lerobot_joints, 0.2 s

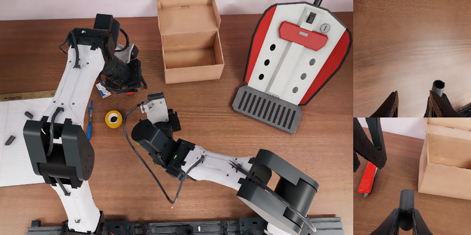R joints 57 107 57 17 47 18, 349 70 139, 92 9 -38, 14 -98 12, 13. L joints -9 117 106 -76 25 -12, 392 120 161, 0 -43 -91, 5 -90 42, 29. Camera 18 25 913, 35 -1 -94, -3 -100 0
{"right_j1.pos": 57.0, "right_j2.pos": 107.0, "right_j3.pos": 56.6, "right_j4.pos": 16.5, "right_j5.pos": 46.8, "right_j6.pos": 18.2, "right_grip.pos": 14, "left_j1.pos": -9.0, "left_j2.pos": 116.7, "left_j3.pos": 106.1, "left_j4.pos": -75.7, "left_j5.pos": 24.7, "left_j6.pos": -12.0, "left_grip.pos": 31}

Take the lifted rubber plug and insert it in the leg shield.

{"right_j1.pos": 56.4, "right_j2.pos": 103.1, "right_j3.pos": 52.4, "right_j4.pos": 13.9, "right_j5.pos": 48.6, "right_j6.pos": 23.1, "right_grip.pos": 0, "left_j1.pos": -4.7, "left_j2.pos": 113.3, "left_j3.pos": 105.7, "left_j4.pos": -77.8, "left_j5.pos": 19.9, "left_j6.pos": -3.8, "left_grip.pos": 30}
